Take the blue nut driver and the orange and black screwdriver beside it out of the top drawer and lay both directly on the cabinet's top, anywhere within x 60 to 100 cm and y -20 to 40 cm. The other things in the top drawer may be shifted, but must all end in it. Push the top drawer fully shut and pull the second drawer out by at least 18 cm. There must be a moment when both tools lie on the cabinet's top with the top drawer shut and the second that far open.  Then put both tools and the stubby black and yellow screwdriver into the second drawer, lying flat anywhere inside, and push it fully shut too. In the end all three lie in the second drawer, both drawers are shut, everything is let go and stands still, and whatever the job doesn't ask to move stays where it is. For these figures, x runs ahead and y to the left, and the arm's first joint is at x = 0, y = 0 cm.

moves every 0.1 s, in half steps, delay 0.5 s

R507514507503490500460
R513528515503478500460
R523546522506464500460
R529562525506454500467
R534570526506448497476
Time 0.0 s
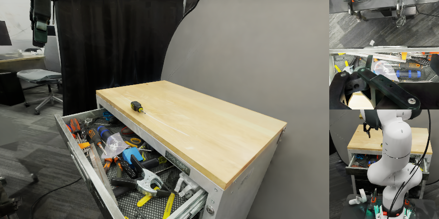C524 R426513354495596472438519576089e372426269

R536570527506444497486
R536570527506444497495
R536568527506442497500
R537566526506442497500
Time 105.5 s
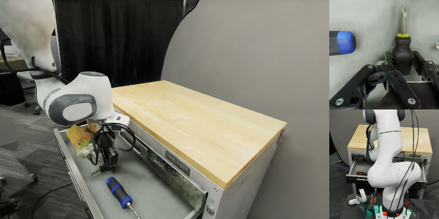C524 R456616368505600503436501577047e413457322

hold
hold
hold
hold
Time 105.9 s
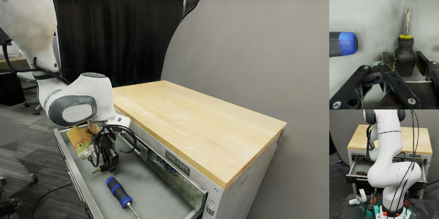C524 R457617368505600503436501577048e414457322

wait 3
R499464499
R497428497
R490382495
R482348489
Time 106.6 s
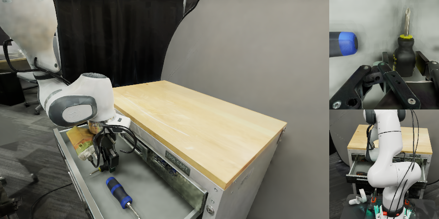C524 R457617368504600503436501577048e414457322

R448364482
R418394475
R397428470500502497500
R418458469
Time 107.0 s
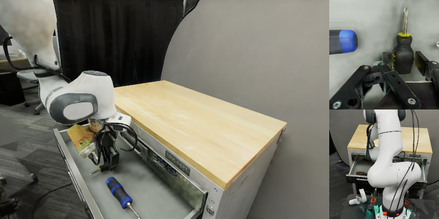C524 R457612369504600503436500577048e411453319

R419474471500504497460
R422482474502504496460
R413486476503504494460
R429488481505504493466
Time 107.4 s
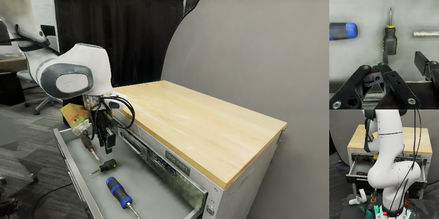C524 R450595370503600504435499576048e404443311

R424486485505502493475
R420486486505502493485
R411484486506504495495
R428484487506504495500
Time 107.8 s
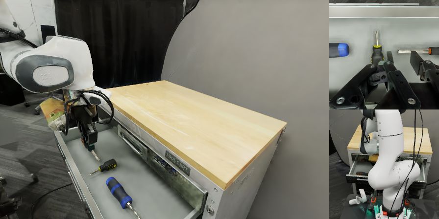C524 R438594367502600503435499576025e398439308

R427492485506504495500
R423500486507504493500
R417506486509504495500
R435532488507502496500
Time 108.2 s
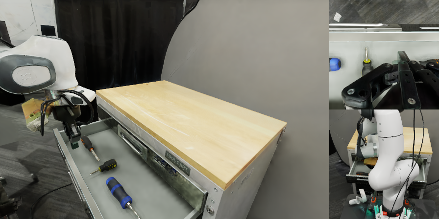C524 R426594366502600503435499576000e393437307

R458558492507502496500
R482568495507504496500
R505578506506506495500
R520582517507506493500
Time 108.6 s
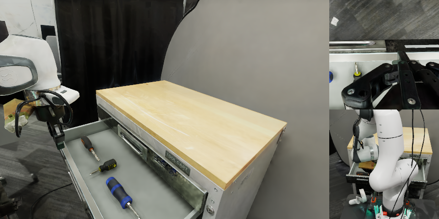C524 R414595365503600504435499576000e390437307

R535560536509506492500
R546540550512506489500
R558520561513506488500
R568508568516504485500
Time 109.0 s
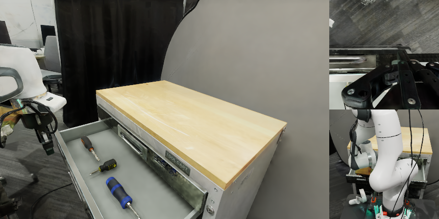C524 R408603363504600506434498575000e390440313

R577500573516504482500
R590498584519502480500
R590498584517502480500
R591496585518500478500
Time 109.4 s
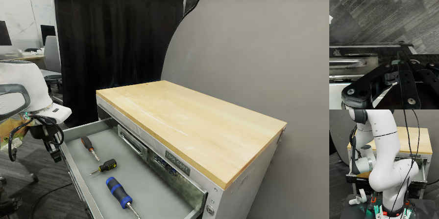C524 R414610367508599508435499576000e392447321

R592496586518500478500
R588496582518498478500
R590496584518498478500
R591496585518498478500
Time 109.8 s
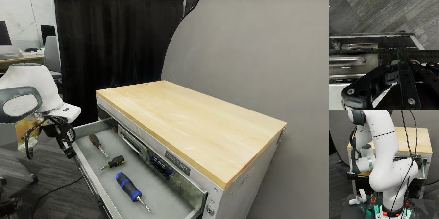C524 R422611375513598513436499577000e392451325

R587494581518498478500
R588494582517498477500
R584494578517498477500
R577494573515498478500
